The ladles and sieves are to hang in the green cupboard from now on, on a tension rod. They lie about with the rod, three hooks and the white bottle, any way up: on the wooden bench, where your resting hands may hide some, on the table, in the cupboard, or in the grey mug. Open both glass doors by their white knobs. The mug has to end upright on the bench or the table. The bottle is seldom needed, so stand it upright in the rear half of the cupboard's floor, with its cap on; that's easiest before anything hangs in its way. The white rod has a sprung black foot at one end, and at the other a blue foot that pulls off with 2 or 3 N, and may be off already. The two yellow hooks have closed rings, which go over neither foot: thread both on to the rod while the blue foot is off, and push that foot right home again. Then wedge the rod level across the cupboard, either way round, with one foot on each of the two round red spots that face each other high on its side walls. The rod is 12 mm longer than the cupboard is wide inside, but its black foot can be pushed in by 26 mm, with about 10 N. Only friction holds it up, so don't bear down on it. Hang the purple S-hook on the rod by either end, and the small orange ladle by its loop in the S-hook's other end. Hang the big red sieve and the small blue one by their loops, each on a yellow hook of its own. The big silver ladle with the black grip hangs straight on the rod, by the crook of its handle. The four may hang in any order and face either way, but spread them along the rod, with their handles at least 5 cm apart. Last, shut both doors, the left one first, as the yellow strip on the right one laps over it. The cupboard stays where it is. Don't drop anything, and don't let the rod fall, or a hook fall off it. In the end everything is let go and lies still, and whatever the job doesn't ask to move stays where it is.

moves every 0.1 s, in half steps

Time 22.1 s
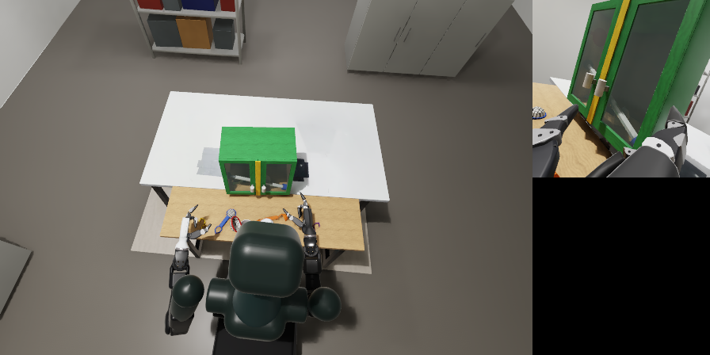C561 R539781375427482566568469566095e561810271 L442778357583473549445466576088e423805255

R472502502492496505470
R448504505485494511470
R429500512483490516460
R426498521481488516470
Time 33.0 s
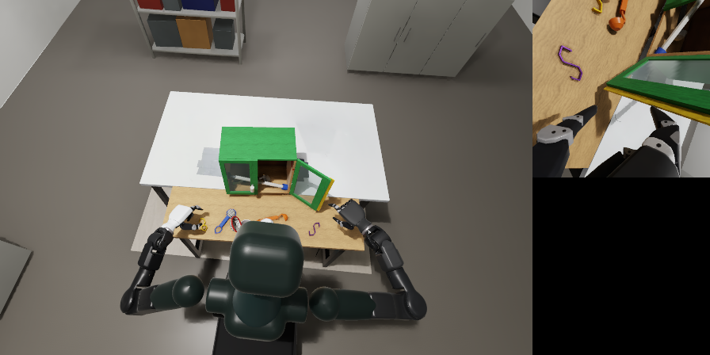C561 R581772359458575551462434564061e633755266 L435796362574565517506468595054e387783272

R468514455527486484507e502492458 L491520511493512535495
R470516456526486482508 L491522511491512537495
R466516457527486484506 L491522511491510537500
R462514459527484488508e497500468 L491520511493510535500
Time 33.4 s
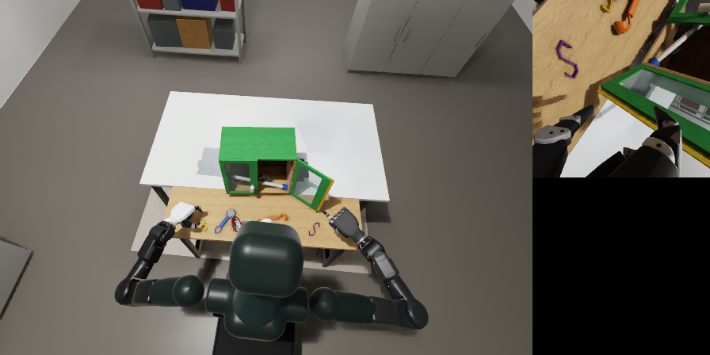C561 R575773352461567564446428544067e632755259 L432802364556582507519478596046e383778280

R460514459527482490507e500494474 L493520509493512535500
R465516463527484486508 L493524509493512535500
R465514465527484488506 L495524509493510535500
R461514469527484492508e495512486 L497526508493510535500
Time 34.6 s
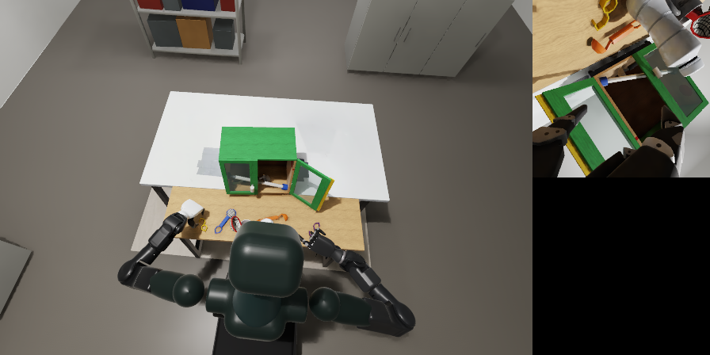C561 R552781339449531580422445471081e626768257 L430813366516599494537500593046e383775294

R448508505535484491500
R442506505536482493500
R440506507534482493500
R437506510534482493500
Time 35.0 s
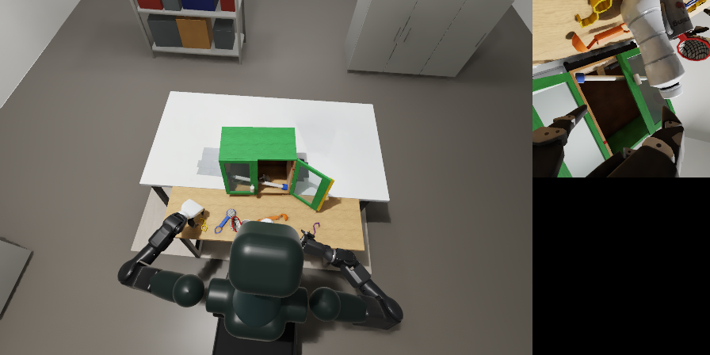C561 R542785339441517579423461450081e621777263 L430813366515599494537500593046e383775294

R435506512533482491500
R431506514533482491500
R431504514531482491500
R453498510522488498500
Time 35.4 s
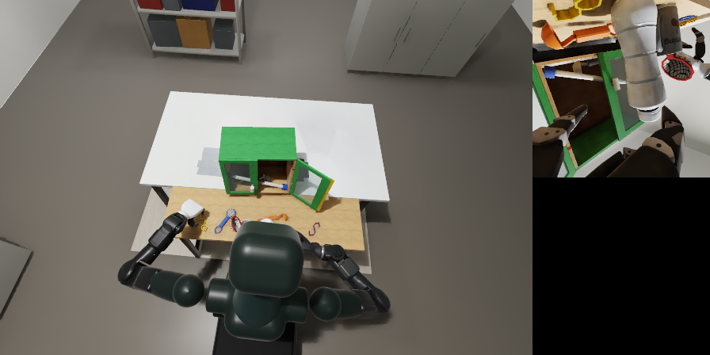C561 R530788341433508574427479435081e615784271 L430813366515599494537500593046e383775294

R461494510518488498500
R463502509518488494500
R461502510516490495500
R466498507514492497500
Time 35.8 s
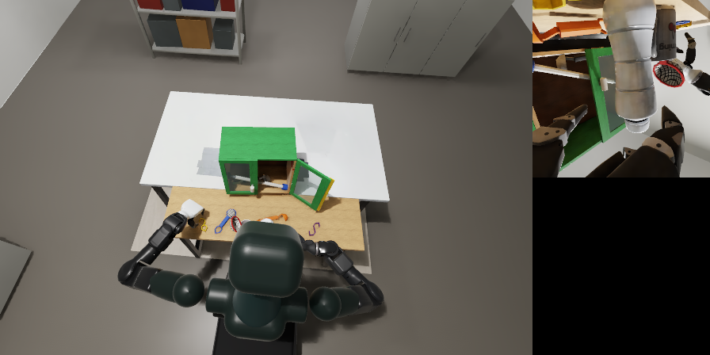C561 R524789342428504569431489429081e612787277 L430813366515599494537500593046e383775294

R478496504510494499500
R482496504508496499500
R482500502508496497500
R480500502508494497500
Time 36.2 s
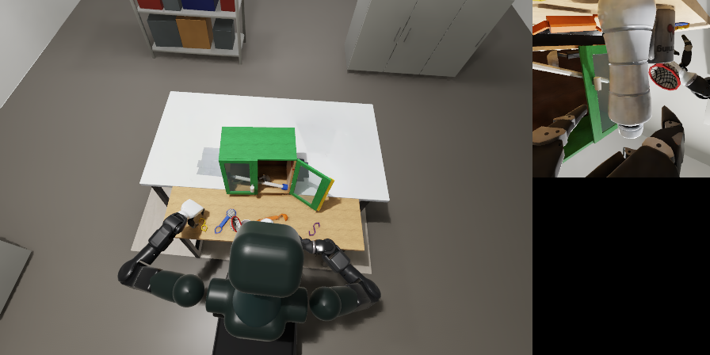C561 R521789343426502567433494426081e610788280 L430813366515599494537500593046e383775294

R482500504508494497500e498496524
R482500504508496497500e500494524
R484500505510496497500
R492498505506498497500
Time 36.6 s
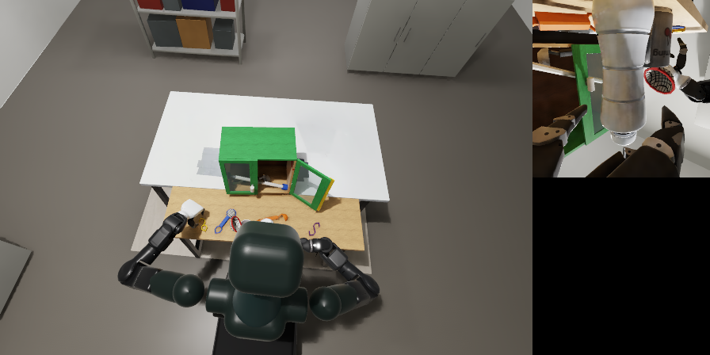C561 R518790343424501565435498424081e609788284 L430813366515599494537500593046e383775294

R496496502
R496496500
hold
hold
R488498503 L502498500506508501508
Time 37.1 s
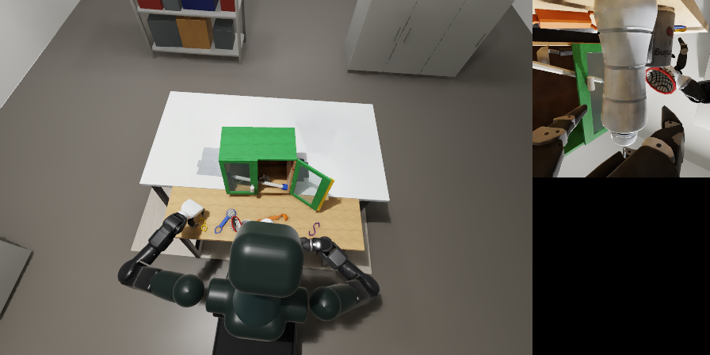C561 R518790344424501565435499424081e609788285 L430812366515599494538499592046e383775294

R477498508 L502494500512514505508
R471498515 L500494500517520509500
R472496519 L498494498521524510500
R478496518e491496531 L498494496521528510500
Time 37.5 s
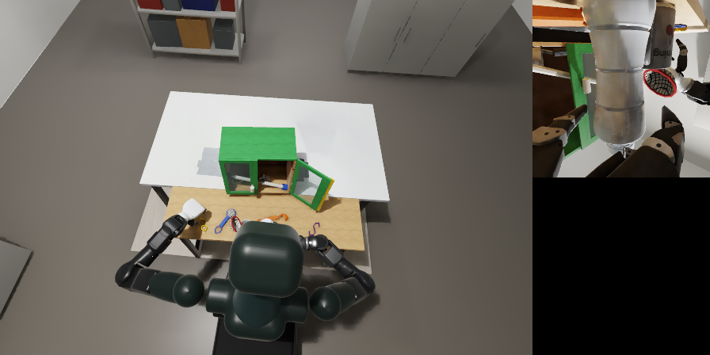C561 R513790346424501565435499424081e606789288 L431810367509599507552489585047e381773292

R481496516e497492528 L499498492519530512500
R491496509502500502460 L497500494519530512500
R499494506502500502460 L499500492517530511500
R500498502502500502460 L497502490515530513500e472450497
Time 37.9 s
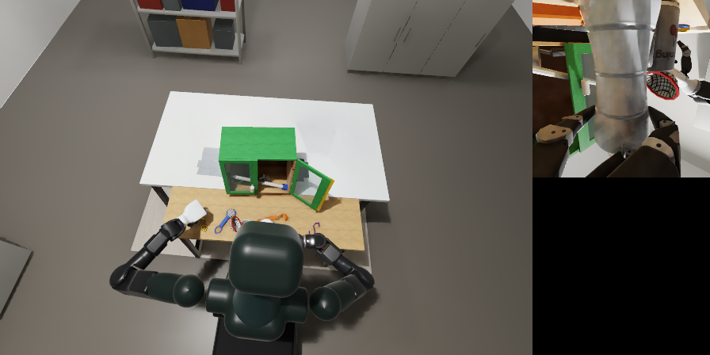C561 R511790347424501565435500424056e606788291 L432809366504598520571483568047e378770289

R500498502500500502460 L495502490515530513500e470440503
R500498500500500502460e509488509 L491502491515532513505
R498498500500500500460e509488511 L493500495515532513505
R502498502 L495502492513532511500e483454508
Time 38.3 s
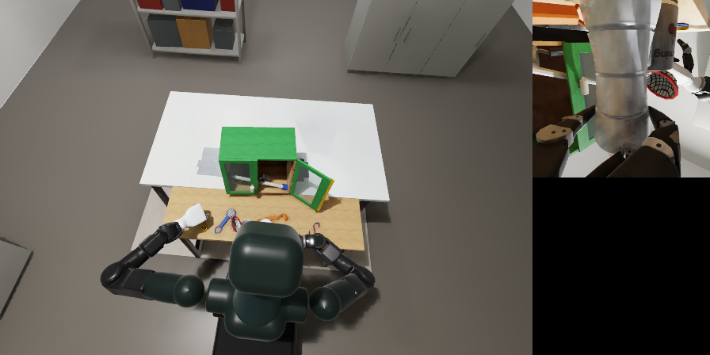C561 R511790347424500564436499424056e607787292 L432809364502595531586483548049e374762289

R502498504 L497502492513534509500e481448514
R502490502 L490500497515534511500
R502480502 L492500499515534511500
R504468504 L496502496511532509500
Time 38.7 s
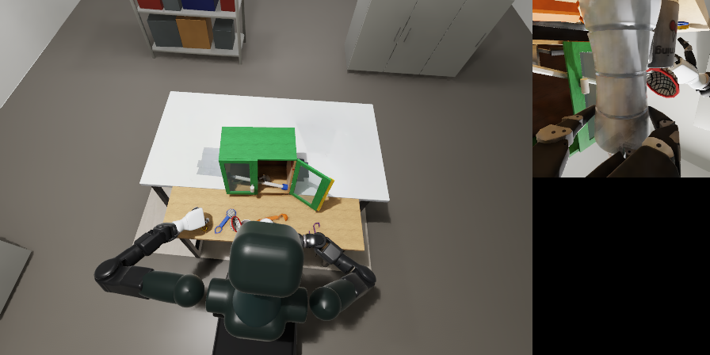C561 R511788347423501564436499423056e608786293 L432810362505592540596485523049e372755291

R506466503 L498502498509528505500e494462523
R505470506e518474519 L496500502508520503500e494460525
R504476504e516476517 L493496507509518505500
R504480504 L497496506508518503500
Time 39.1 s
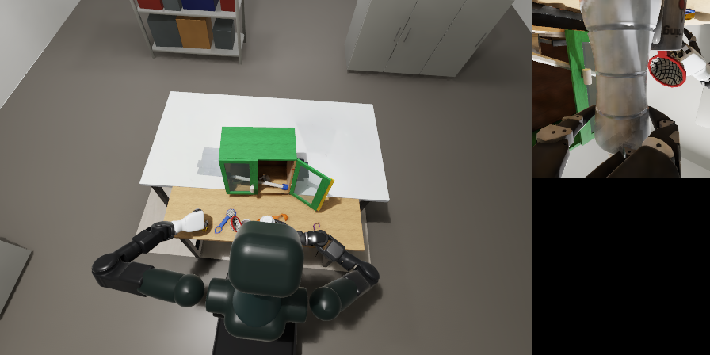C561 R512782349424500565435499424055e610783295 L432810362509589544599487507049e371750294

R502480502 L498498504506516501500
R502482502 L498500500504516502500e500472522
R502486502 L498500500502512502500e498468524
R500494502 L496498504507520505500
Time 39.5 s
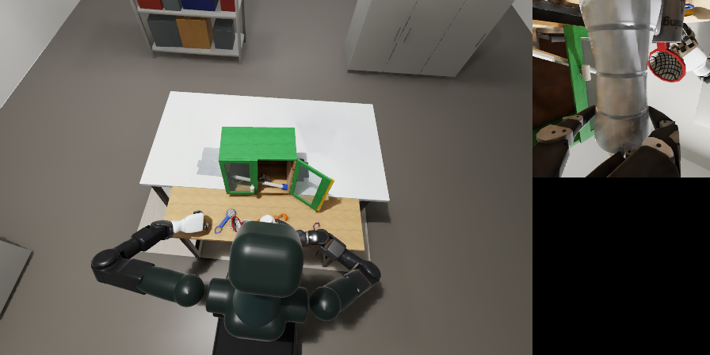C561 R513780348423501564436499423055e611781296 L432812361512589544599489495049e371747297

L499498506510530505500
L498504504506528503500
L498506504504522502500e507486530
L502502502502512500500e504486522
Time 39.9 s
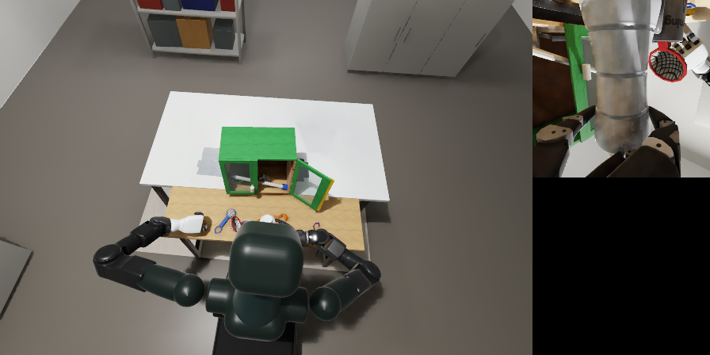C561 R513780349424501565435499424055e611781296 L432813360518587545597492478049e372746301

L501496506
L499492506
L498496502
hold
hold
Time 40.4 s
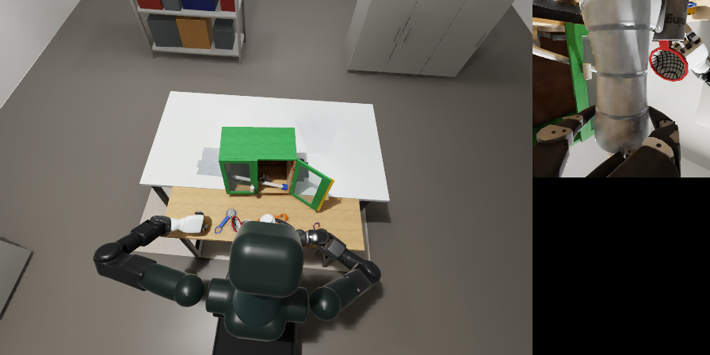C561 R513780349424500565435499424055e611780297 L432813361518587546597492477049e372745302

R511480513500510500490 L500500504498506504495
R521462528498520500490 L501506506497512508495
R525448536500526498490 L505510510495516510500
R528444540500528496490 L507512511493516511500e516490545
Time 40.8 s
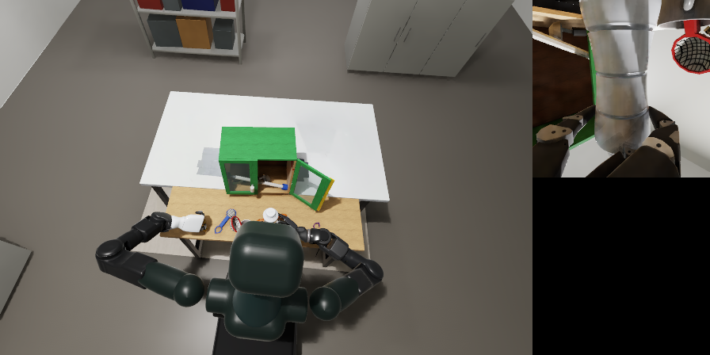C561 R516773355435504576424498435055e613778297 L431814362516590542595497469049e374745305

R518454526502520498490 L509508511495512507500e514482543
R515454529504524496490e515458531 L507508515498508504500
R515450539501532494490e512450545 L508516517500506504500
R512442541505534491490 L509518511
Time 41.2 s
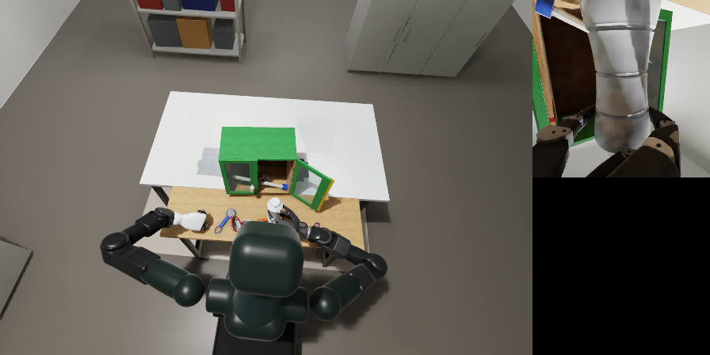C561 R520766361450506587413498450055e615772302 L432816364515590540593500464049e376744311

R506442540507534491490 L509518505e512496523
R493452537506534495490e473458577 L504512500498502500460e508488521
R485456539508532497490 L500508498498502502460
R482462546508530499490 L498504500498500500475
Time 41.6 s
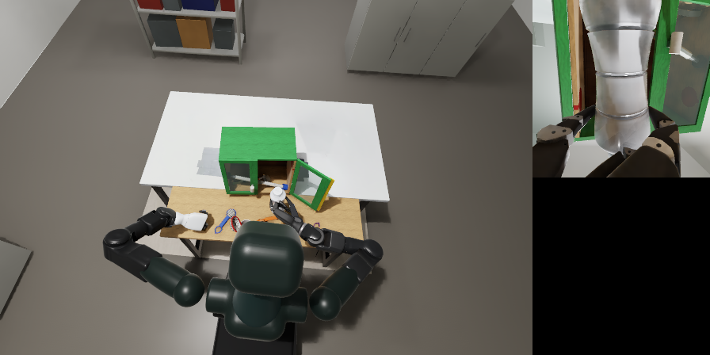C561 R523759371481508598402504481055e609765316 L433818365516591539593500462031e377743314

R481466554508532503490 L498504500498498500475
R477478562509532505490e430486570 L498506500498498502475
R476486568507532509490e425496561 L500506498e505484514
R478486572507524509490 Le505482516
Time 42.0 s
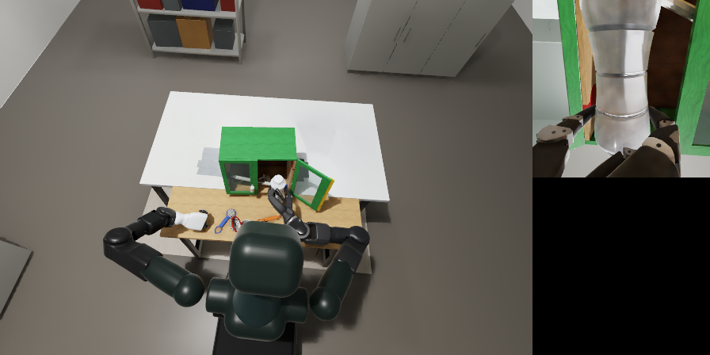C561 R523757384506504600400501506055e598763327 L433818365516590539593500463031e378741315

R480488572507514507490
R487494559507508505490
R491494561504504504490e488462525 L498494500
R494496569e495448529 L498486498
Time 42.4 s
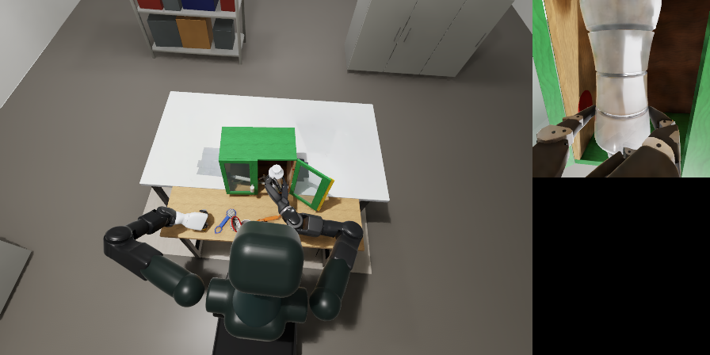C561 R520757396511502599401497511055e593761332 L433818365515591539593500463031e378740316

R500488568 L496486496
R504486570 L496476496e498468504
R500494572 L498466498e498460504
R499496558e485474517 L498466504
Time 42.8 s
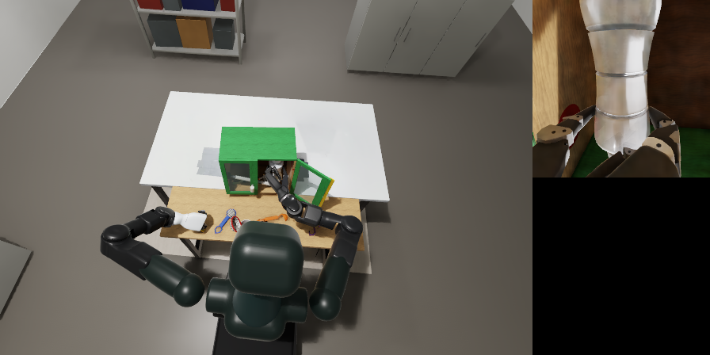C561 R522757410512501599401498512055e591755335 L432815363514592537593501463031e377736316

R497504556e480480518 L499464506
R494508565 L498464500
R496510551 L496474500
R494522541 L498484502
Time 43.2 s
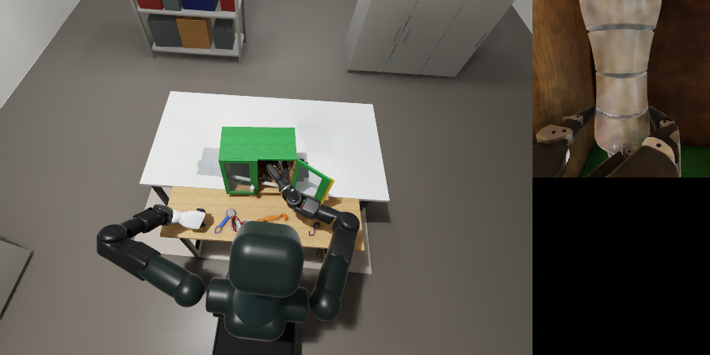C561 R522759421512501599401498512055e588754338 L431810364514591539593501463031e376733315

R490536541 L502492500
R493550539 L502494500e505482510
R495550529 L502494500e505480512
R491540513 L500492504
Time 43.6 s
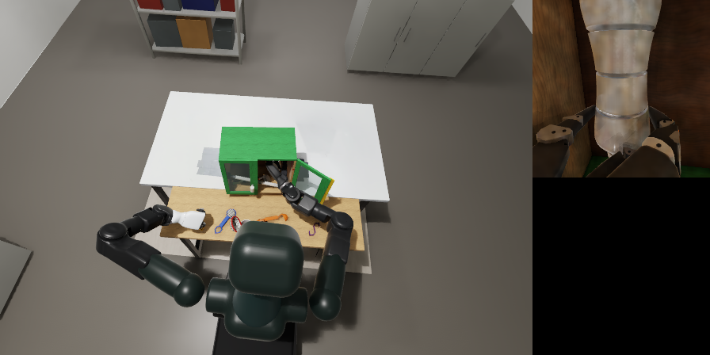C561 R522766428512500599401498512055e583757339 L431810363514591538593501463031e377731316

R493534507 L502492504
R492530505
R494530505
R494524501
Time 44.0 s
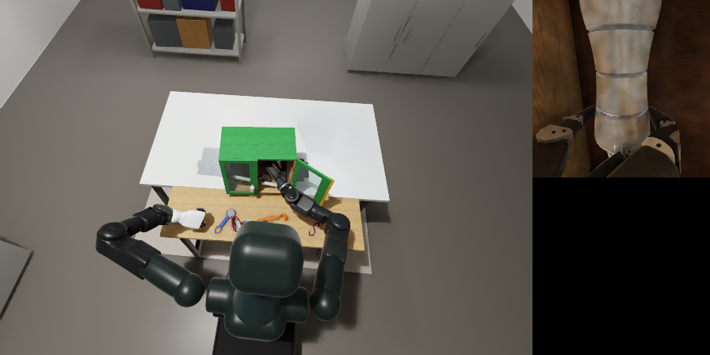C561 R522770429512500599401497512055e581759338 L432809364515591539593500463031e377730316

R494520499
R494518499
R494520501e491526491 Le505490510
R494518499e491526491 Le505488510
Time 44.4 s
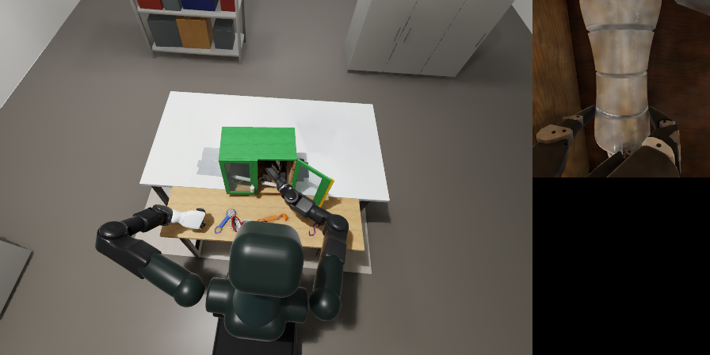C561 R521773429511499599401498511055e580762338 L431810363515591538593500463031e377729316

R496524496
R496522496
R498514498
R496506498
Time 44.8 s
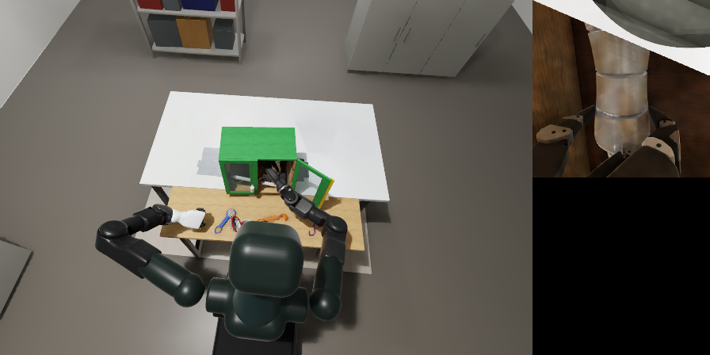C561 R521776429512501599401498512055e579764337 L431809364515591539593501463031e377729317

R496504498
R496502498
R494502499
R496502498
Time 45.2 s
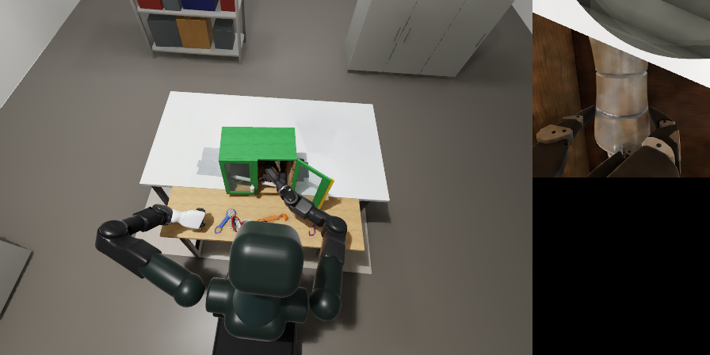C561 R521776429511500599401498511055e579764337 L431809364515591539593501463031e378729317

hold
hold
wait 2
R500500500500500500536 L515486511499494492490
R500500500500500500536 L532472523501488484490
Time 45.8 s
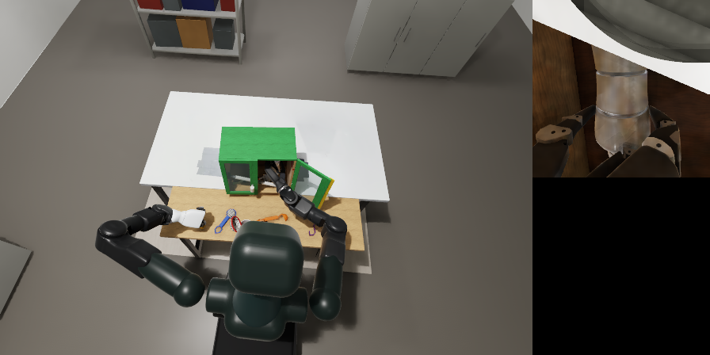C561 R521776429511500599401498511068e579764337 L433808365517591538594497467031e378729317

R500500500500500500523 L545460528500488480490
R500500500500500500505 L553454527498488476490
L542464520498490482490
L542464516496492482490
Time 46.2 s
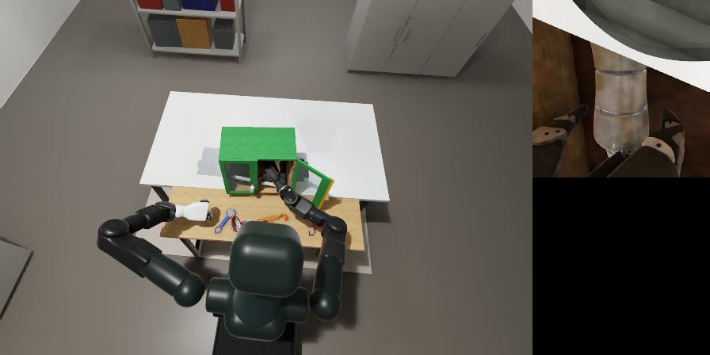C561 R521776429511500599401498511080e579764336 L441800370526588539596482476031e378729318

L550456516494490476490
Re497512494 L543462514496492480490
R499500490e503516490 L545464508494492478490
R498508478 L553458507490490473490
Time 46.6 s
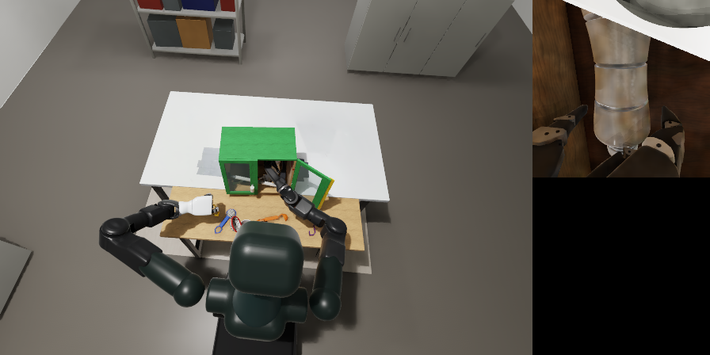C561 R520775428511500599401497511080e579766336 L450791373537585537593466486031e379729319

R498506480 L541468504492494481490
R503504466 L540468502490494481490
R504502449 L550458502486492473490
R503504462 L538468499492498483490
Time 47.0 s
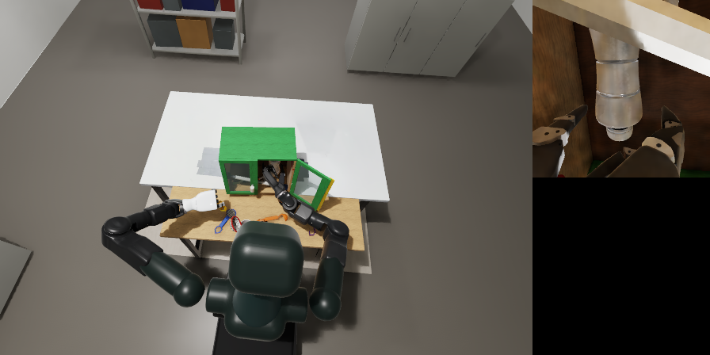C561 R518775421511500599401496511080e582768333 L459784374548581533587451494031e380730321

R502504456 L532474497493498485490
R505502439 L536468499486494479490
R499502440 L536470497488498481490
R503504444493490511492 L537470493484498479490
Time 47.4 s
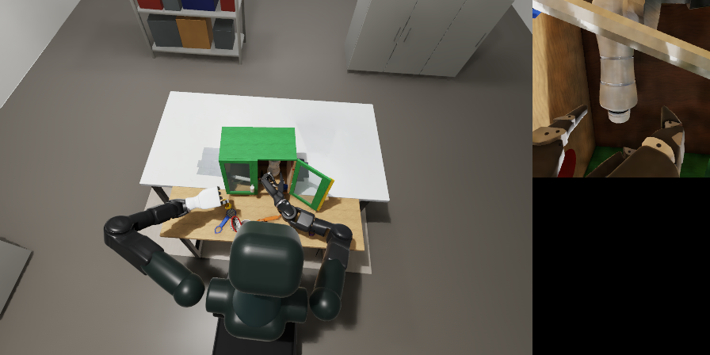C561 R517775410509501600401495509080e586770330 L465778374558577528579439503031e381731322

R507498443488482521492 L543462492480496474490
R513498441486480525494 L547460488477498472490
R517494442486482527500 L545462486475500472490
R515494444482484528500 L539464486475500472490
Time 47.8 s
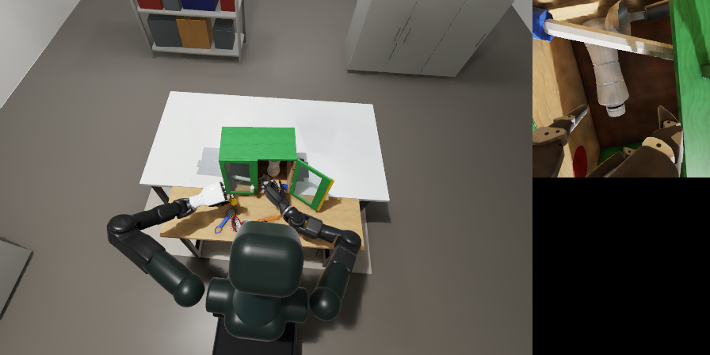C561 R516775398493512599403477496076e595772324 L473770373571568519566427517031e383733324

R515492444482486528500 L537466485475500472490
R512486449482486528495 L535468483475502472490
R508488451482486528495 L532470481473502472490
R508484455482488528495e525518462 L528476479474502474490
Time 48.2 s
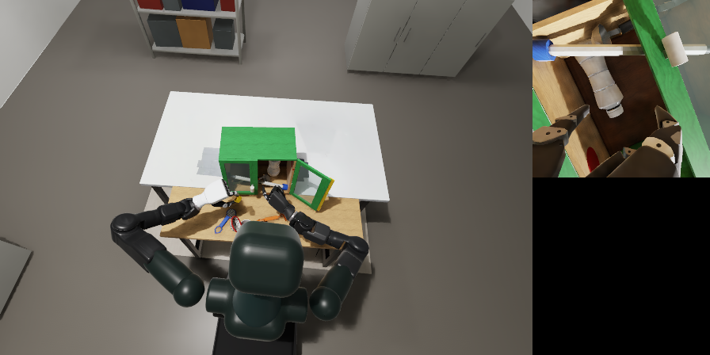C561 R517772388478522595411456490070e601773318 L479764371583556508551420533031e384735326

R506484455480488528500e521522460 L526478478474504474490
R502486454480488528500 L526484476471504472490
R500488456480486528500 L528490473471504472490
R500486460483486530494 L541496464474504474490
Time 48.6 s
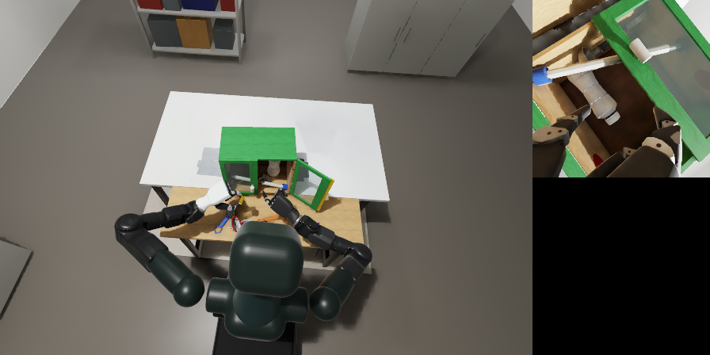C561 R515769379463530588423437489066e604776312 L484761367591541498537421548031e386739328

R503482464483488530494 L550496455474502474490
R501484464480488528495 L554488453480502476490
R501482464482488528500e503524468 L554482453486502479490
R499482466482486528500e499528466 L534486471493500487490
